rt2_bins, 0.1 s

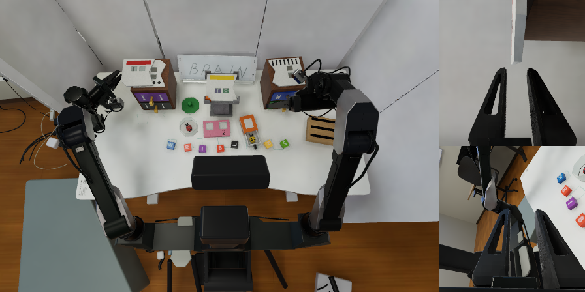R 359 -165 280, -2 99 -12, 49 -10 -87, 28. L 561 398 176, 79 -61 0, 0 0 -100, 24. Camera -10 8 983, 32 0 -95, -2 -100 0

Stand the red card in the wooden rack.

0 128 128 128 128 128 128 181 130 126 128 128 128 128 192
